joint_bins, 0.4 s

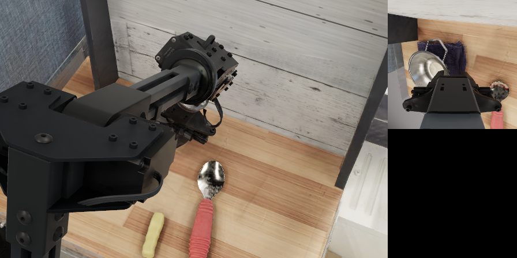R joints 2 27 7 29 60 -22, 357 73 42, -7 41 -91, 11 -90 -42, 29. Camera 6 -132 600, 54 25 -81, 42 -91 0

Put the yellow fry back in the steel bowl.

125 108 137 112 133 133 137
